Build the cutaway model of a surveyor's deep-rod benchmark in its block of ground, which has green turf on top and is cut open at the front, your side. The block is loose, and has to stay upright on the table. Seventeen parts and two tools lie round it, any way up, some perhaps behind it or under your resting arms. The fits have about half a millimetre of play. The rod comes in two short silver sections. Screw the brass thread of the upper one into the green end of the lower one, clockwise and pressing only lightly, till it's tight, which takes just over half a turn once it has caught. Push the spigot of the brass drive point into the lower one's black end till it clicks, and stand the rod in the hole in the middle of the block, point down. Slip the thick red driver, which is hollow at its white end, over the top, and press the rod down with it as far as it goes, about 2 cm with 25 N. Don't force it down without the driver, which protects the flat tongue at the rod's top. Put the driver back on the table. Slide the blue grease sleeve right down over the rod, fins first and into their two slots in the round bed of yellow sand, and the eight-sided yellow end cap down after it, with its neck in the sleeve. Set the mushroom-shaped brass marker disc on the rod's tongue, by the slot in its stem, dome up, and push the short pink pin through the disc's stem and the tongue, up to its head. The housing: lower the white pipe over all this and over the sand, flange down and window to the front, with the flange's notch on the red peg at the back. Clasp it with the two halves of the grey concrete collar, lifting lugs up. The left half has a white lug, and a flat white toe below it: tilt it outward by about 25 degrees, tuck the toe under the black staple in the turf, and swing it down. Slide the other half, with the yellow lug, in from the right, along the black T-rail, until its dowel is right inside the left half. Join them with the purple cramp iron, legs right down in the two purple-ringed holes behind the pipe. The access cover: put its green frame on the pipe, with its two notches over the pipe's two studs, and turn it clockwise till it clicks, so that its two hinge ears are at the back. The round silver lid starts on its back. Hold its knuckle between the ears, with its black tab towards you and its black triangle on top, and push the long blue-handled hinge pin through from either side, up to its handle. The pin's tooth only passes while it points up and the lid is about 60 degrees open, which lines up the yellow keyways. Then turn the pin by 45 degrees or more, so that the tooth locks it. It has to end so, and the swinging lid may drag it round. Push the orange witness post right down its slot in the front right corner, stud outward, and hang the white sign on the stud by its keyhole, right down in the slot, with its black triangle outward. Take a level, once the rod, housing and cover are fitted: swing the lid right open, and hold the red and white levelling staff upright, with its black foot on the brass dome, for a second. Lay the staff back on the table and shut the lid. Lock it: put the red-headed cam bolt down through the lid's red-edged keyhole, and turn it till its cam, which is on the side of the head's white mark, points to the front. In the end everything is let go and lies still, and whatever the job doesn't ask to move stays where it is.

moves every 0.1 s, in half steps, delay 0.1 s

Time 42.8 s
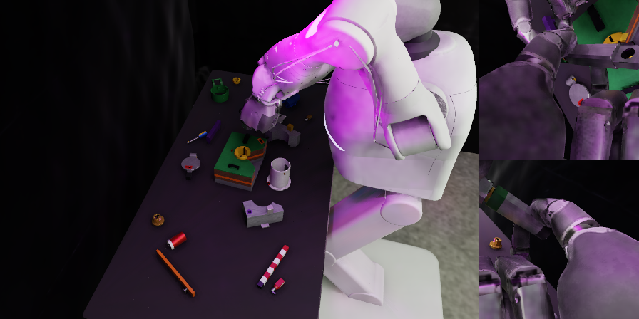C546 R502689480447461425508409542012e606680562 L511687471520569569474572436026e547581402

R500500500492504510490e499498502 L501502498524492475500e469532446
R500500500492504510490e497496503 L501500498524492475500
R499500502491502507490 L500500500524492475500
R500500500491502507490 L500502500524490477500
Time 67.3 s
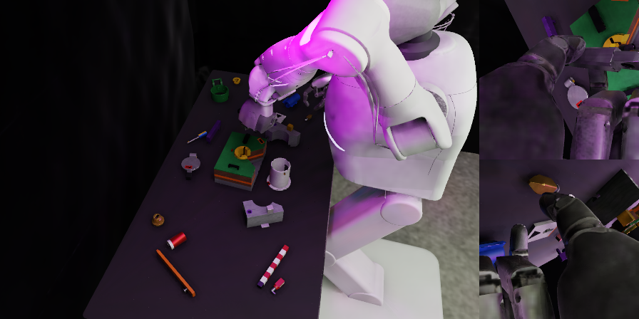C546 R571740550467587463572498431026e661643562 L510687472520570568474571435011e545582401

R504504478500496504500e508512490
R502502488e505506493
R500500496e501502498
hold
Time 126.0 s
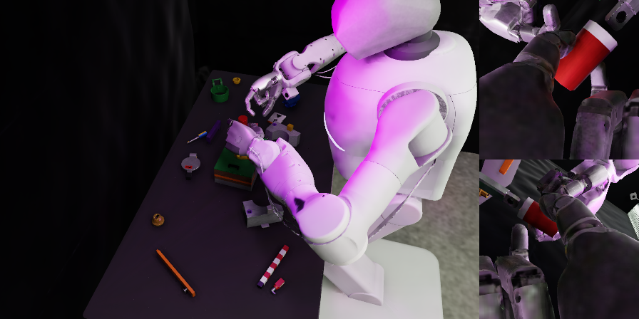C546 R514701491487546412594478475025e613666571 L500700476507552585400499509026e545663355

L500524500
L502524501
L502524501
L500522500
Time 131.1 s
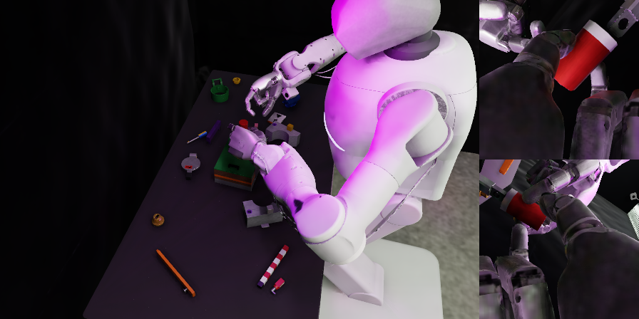C546 R514701491487546412594478475025e613666571 L501704477502551586400498503026e545666357

L499488497
hold
hold
hold
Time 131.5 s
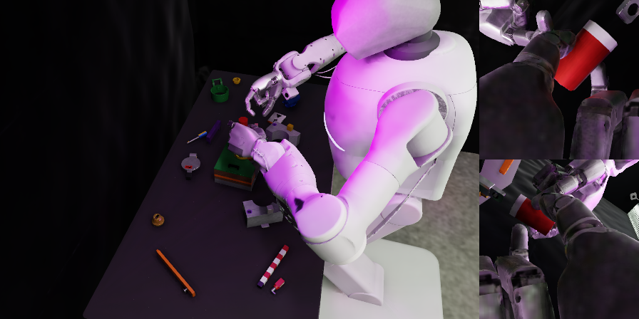C546 R514701491487546412594478475025e613666571 L501702477501552586400498503026e544665357

hold
L492500503498500506490e494498504
L470494512491502518490e481492516
L443484521480504535490e464484531
L418470529472504551490e451470544
L402454533468502563490e444458551
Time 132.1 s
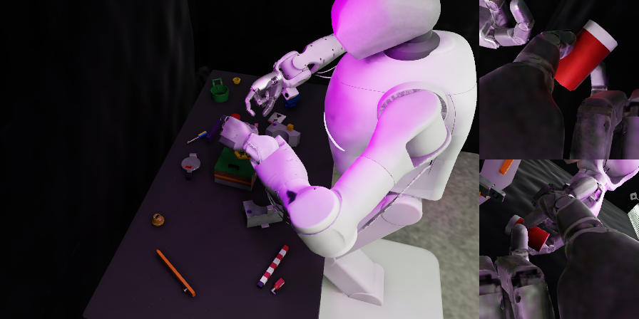C546 R514701491487546412594478475025e613666571 L491700480492560580402479506026e539662361

L392434531467498571490e444448556
L393418528468496571490e451442554
L405412524471496564490e463442548
L429422518478496552490e473450537
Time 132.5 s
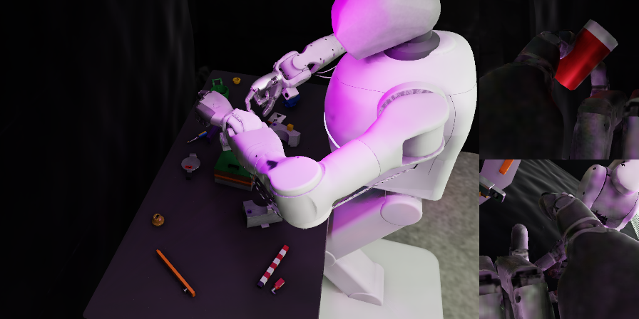C546 R514701491487546412594478475025e613666571 L469685485458565563425436515026e529651371

L459448512488498532490e484468524
L485480505495500513490e495488509
hold
hold
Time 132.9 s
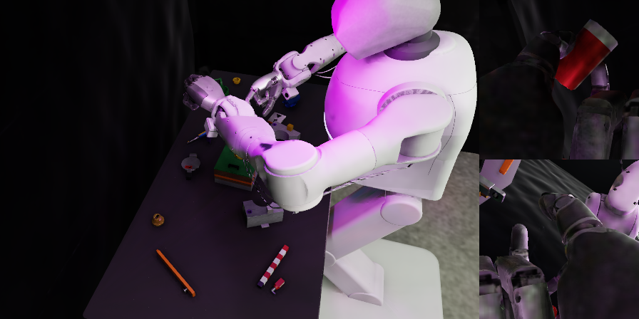C546 R514701491487546412594478475025e613666571 L461676487444560558438424520026e526645376

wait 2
L492524486492498499490e501500496
L469582446467494496490e504502489
L446652383439488492490e510502478
L439698318420484486490e513504471
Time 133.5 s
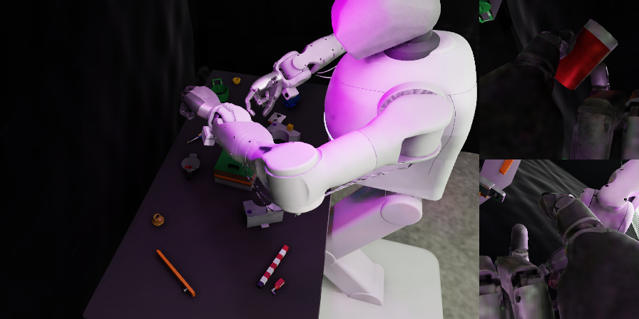C546 R514701491487546412594478475025e613666571 L457689479444570544436430531026e526645374

L451712265409482476490e517504466
L473696229409478470490e517504466
L498656230420476469490e517502468
L516606273438480472490e514502475
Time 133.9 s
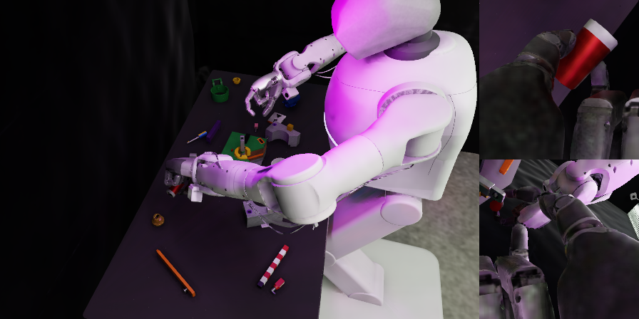C546 R514701491487546412594478475026e613666571 L449735420461588475418479554026e530646367

L517556359462488481490e510500485
L507518447486494492490e504500495
L501502492
hold
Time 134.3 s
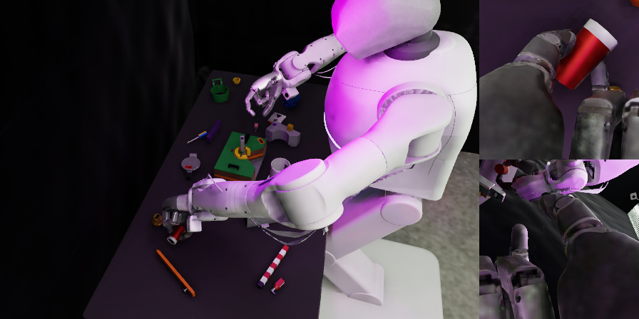C546 R514701491487546412594478475026e613666571 L451742403470586458414495551026e531646365

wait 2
L500510500
L499518502
L500514504
L501510503
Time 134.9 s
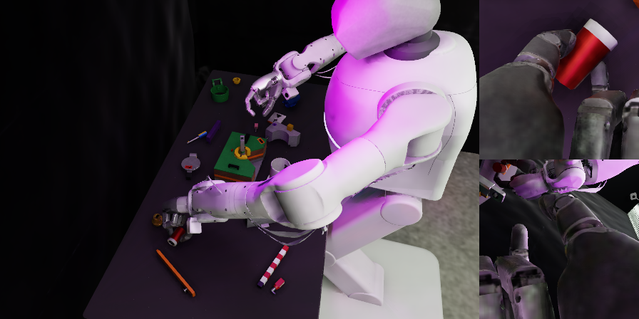C546 R514701491487546412594478475026e613666571 L451744403470586458414495551026e531648366

L500510500
L499506502502500501514
L499502502502500501507
L502502501500500500507
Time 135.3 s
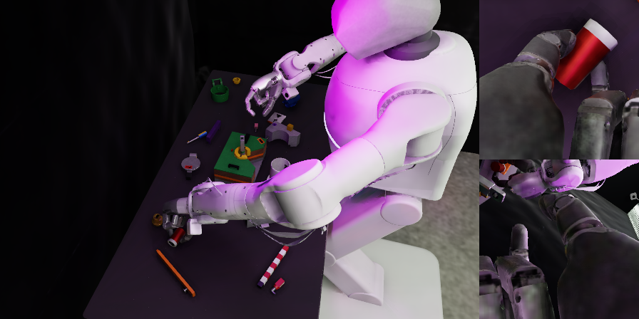C546 R514701491487546412594478475026e613666571 L451745403470586459414495551028e531648366

hold
hold
hold
L500498500500500500515
L500496500500500500515
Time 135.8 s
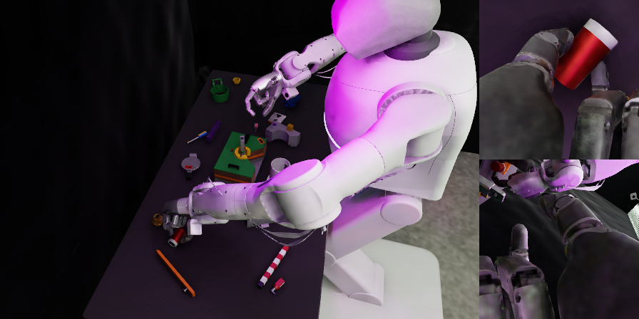C546 R514701491487546412594478475026e613666571 L451746403470586459414494551033e531648366

L500496500500500500508
L500496500
L506486502
L509476504
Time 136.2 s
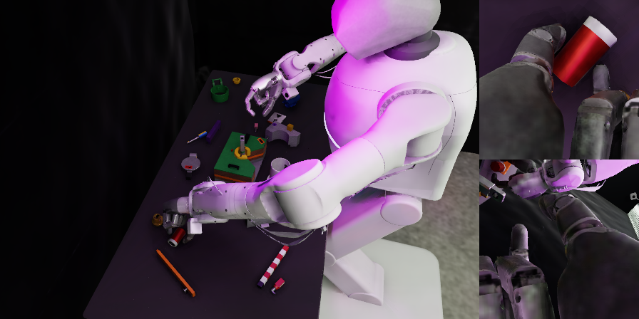C546 R514701491487546412594478475026e613666571 L451744404470586459414495551043e531648366

L507474503
L509474504
L506482502
L500494500
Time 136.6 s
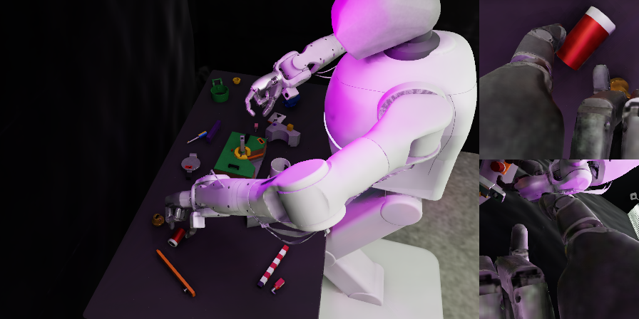C546 R514701491487546412594478475026e613666571 L453740405470586459414495551043e532645363

hold
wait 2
L506488502
L509478505
L509474505
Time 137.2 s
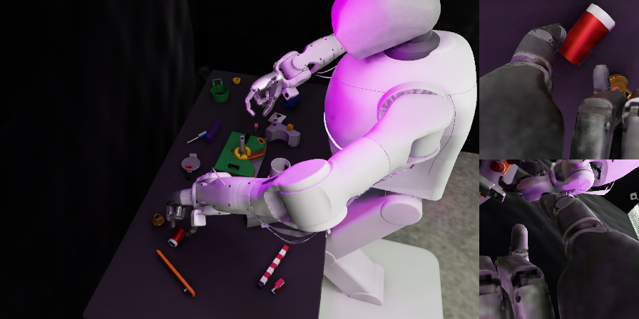C546 R514701491487546412594478475026e613666571 L454738405470586459414495551043e532644362

L507480503
L503492499
hold
hold
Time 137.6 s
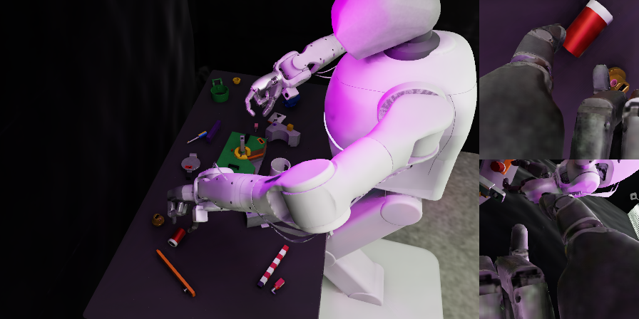C546 R514701491487546412594478475026e613666571 L455735406470586459414495551043e534642360

hold
L507502509505502498500e503500497
L533512532519508488500e509504486
L568516562538516478500e520508476
L594506585553522473500e529510464
L610484598563526470500e537510459
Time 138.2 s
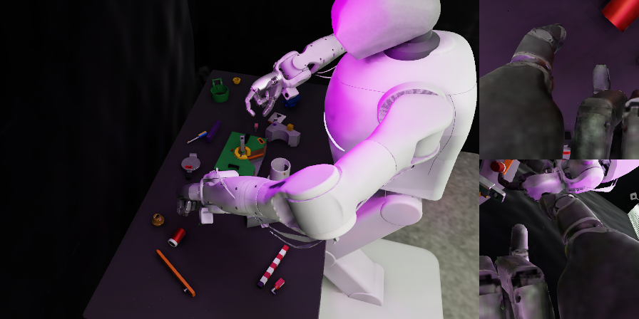C546 R514701491487546412594478475026e613666571 L465736416477595480418493557043e537643357

L618454601569530475500e542510456
L614424593573532483500e547506456
L604404576570530490500e547504460
L590396556563526498500e546502464
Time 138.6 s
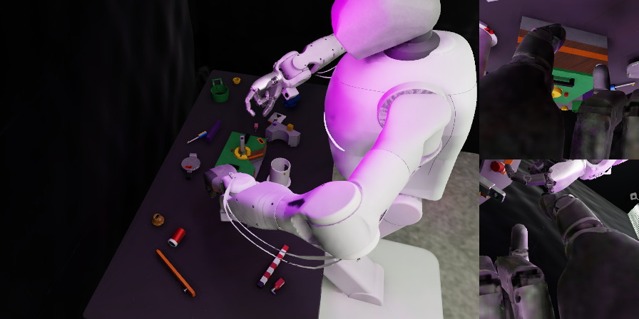C546 R514701491487546412594478475026e613666571 L493721439496591540433468566043e546645347

L574402537552522503500e539500470
L552422520539516504500e530498477
L529452507522508504500e519498488
L512482502508502501500e508498495
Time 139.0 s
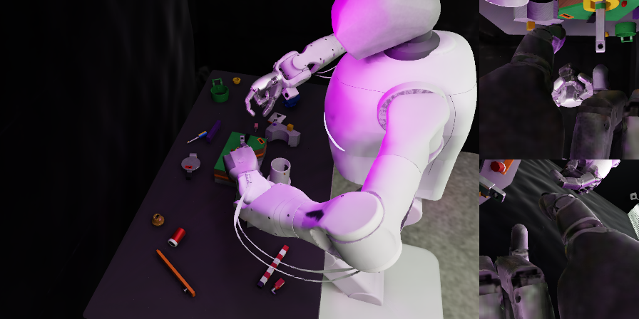C546 R514701491487546412594478475026e613666571 L504706444501577564441448562043e552645342

L502496501
hold
hold
hold
R500500500500500500522
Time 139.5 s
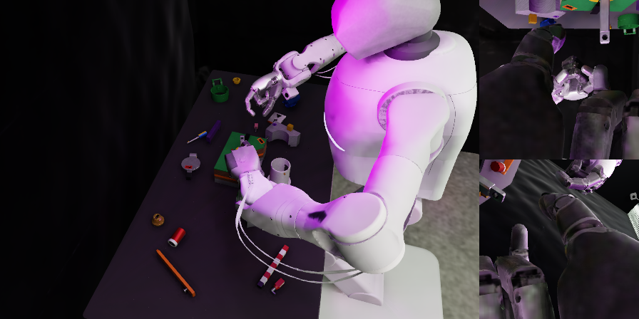C546 R514701491487546412594478475026e613666571 L505705444501575566441447561043e553645342

R500500500500500500522
R500500500500500500512
hold
hold
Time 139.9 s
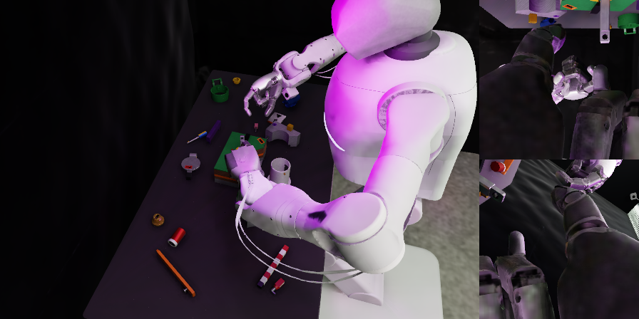C546 R514701491487546412594478475046e613666571 L505705444501575566441447561043e553645342

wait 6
R499502502e503502499
R498504510501502503500e507506498
R497508520e515510495
R496514533503504503500e520514493
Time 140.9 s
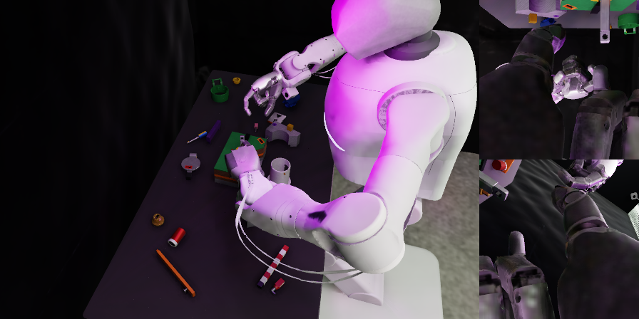C546 R513701493486546412594479474046e614667571 L505705444501575566441447561043e553645342

R496522544505506504500e527516491
R500528556506508502500e535518488
R504536568508508501500e542520486
R512544582509510499500e547518484
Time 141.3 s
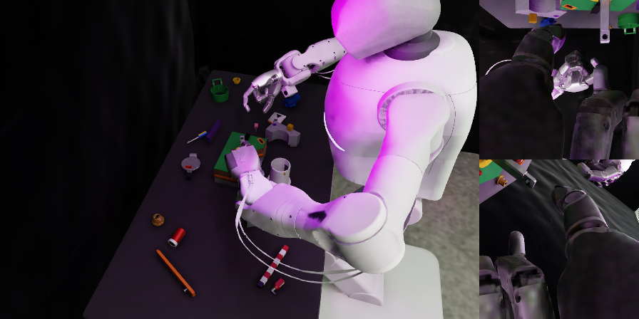C546 R513706504481549415593483469046e620670569 L505705444501575566441447561043e553645342

R522552594512512496500e553514484
R534560603515514493500e556510483
R545564611514514490500e560504482
R560566617516514487500e561500480
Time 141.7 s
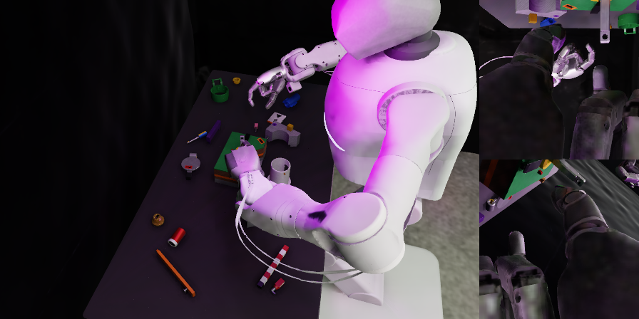C546 R518718525475558423590484459046e632673565 L505705444501575566441447561043e553645342

R574564620519514484500e563494481
R585560620518514481500e561488480
R591556616518514481500e556484483
R596548607518514481500e551480483
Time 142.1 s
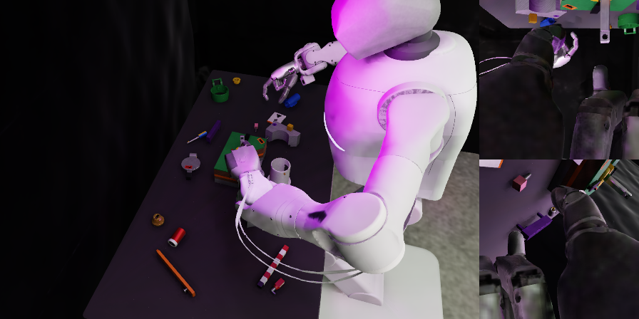C546 R537732554476573436581479446046e645671561 L505705444501575566441447561043e553645342

R596538597516512480500e546480486
R588528585513510482500e537480486
R575520567510508485500e530482490
R557514547507506488500e522486493
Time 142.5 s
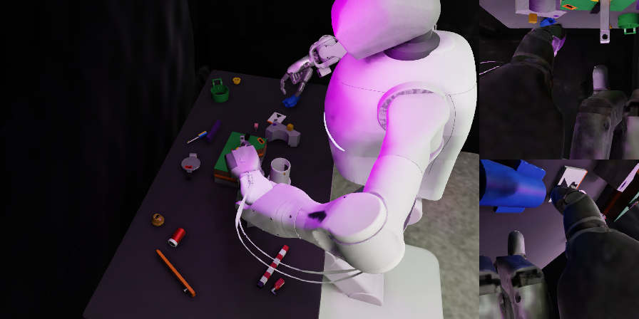C546 R553738570480581445575476438046e653667558 L505705444501575566441447561043e553645342

R534508528505504493500e512492496
R513502511e505498498
R503500503
hold
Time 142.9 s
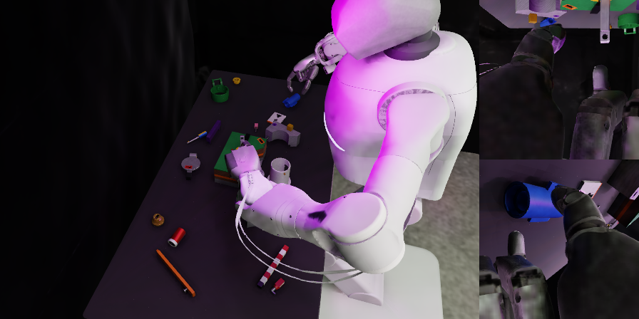C546 R559739575483583447572474436046e656666558 L505705444501575566441447561043e553645342

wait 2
R497508492498498499500
R492516486
R492514488498498499500
R493514491
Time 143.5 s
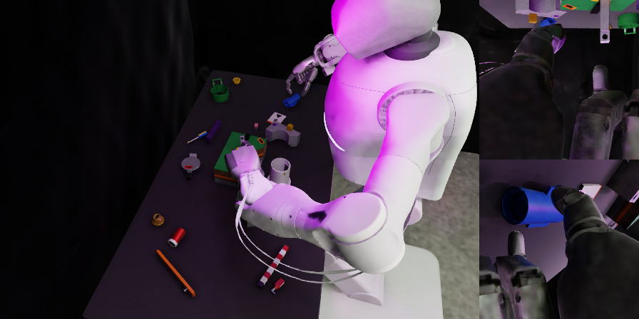C546 R558741573484583446573473437046e655667558 L505705444501575566441447561043e553645342

R493516491
R495510496
R497508497
R496510494
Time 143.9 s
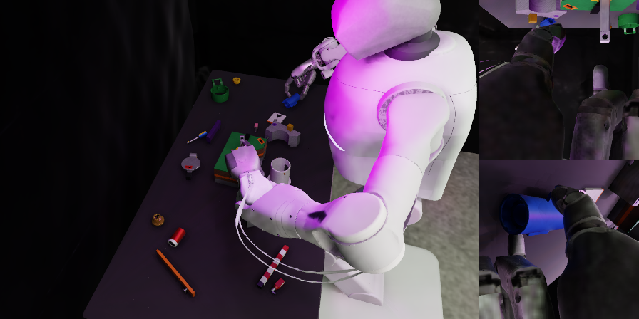C546 R557744572484583446573473437046e653668558 L505705444501575566441447561043e553645342

R496510494
R498508499502500501488
R499508502502500501488
R500506500500500500491
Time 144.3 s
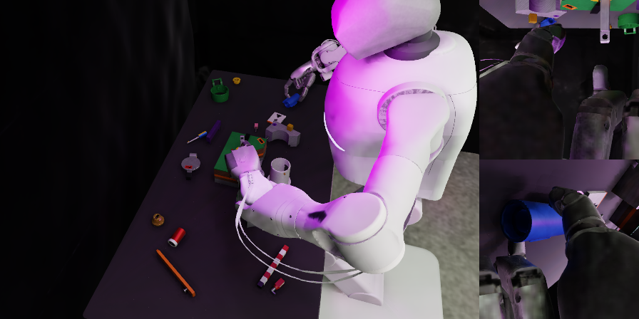C546 R557746571484583446573473437040e653669558 L505705444501575566441447561043e553645342

hold
R500500500500500500466
R500500500500500500468
R500500500500500500472
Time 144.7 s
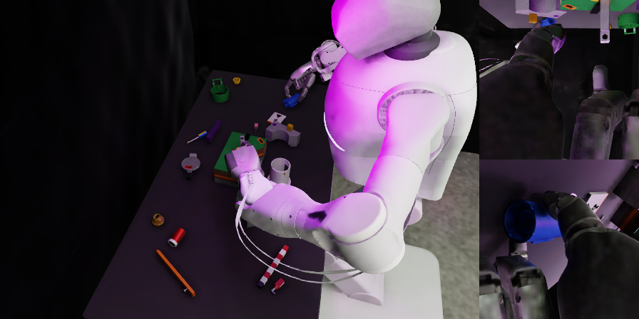C546 R557746571484583446573473437031e653669558 L505705444501575566441447561043e553645342

R500500500500500500472
R500500500500500500472
R500488500
R500476500
R499472502
R499472502
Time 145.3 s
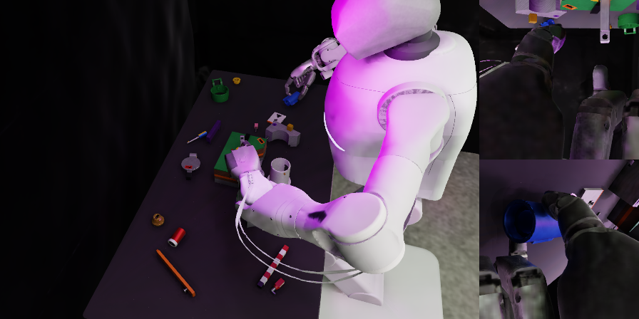C546 R556743571484583446573474437031e654668558 L505705444501575566441447561043e553645342

R500482500
R500496500
R500500500
hold
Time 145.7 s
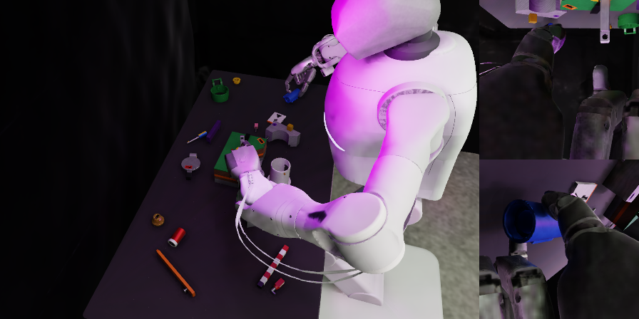C546 R556740571484583446573474437031e654667558 L505705444501575566441447561043e553645342

hold
R497500497e500502500
R489500489500496500490e493506502
R478502479500492500490e486510503
R467502468501490503490e479516505
R456500458503486503490e472518506
